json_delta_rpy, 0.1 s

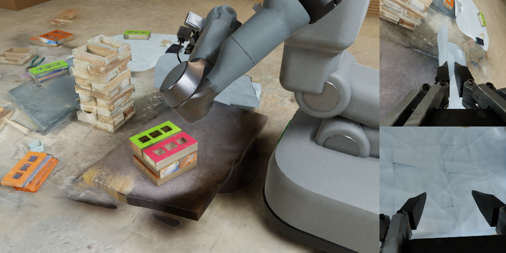R 360 -320 297, 58 15 -80, 6 -99 -14, 70. L 466 -73 402, 66 -44 -61, 6 -78 62, 10. Camera -144 1025 927, 39 -72 -57, -88 -47 0

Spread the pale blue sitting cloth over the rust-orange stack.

{"left": {"position": {"x": -1.2, "y": 5.4, "z": 23.0}, "rotation": {"roll": 0.8, "pitch": 0.1, "yaw": -0.6}, "grip": 0.00}}
